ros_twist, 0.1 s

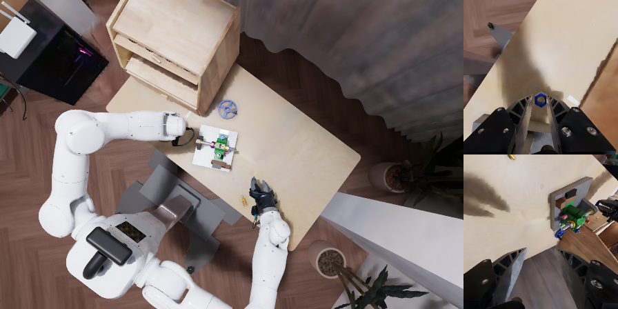R 451 -280 165, 51 53 -68, -18 84 52, 52. L 419 165 74, -1 12 -99, 82 57 6, 21. Camera 429 -148 1280, 4 3 -100, 58 -81 0

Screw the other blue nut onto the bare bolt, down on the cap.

right_twist: {linear: {x: 0.000, y: 0.000, z: 0.000}, angular: {x: 0.00, y: 0.00, z: 0.00}}
right_gripper: {position: 0.051}
left_twist: {linear: {x: 0.016, y: -0.017, z: 0.042}, angular: {x: -0.02, y: -0.14, z: 0.65}}
left_gripper: {position: 0.000}
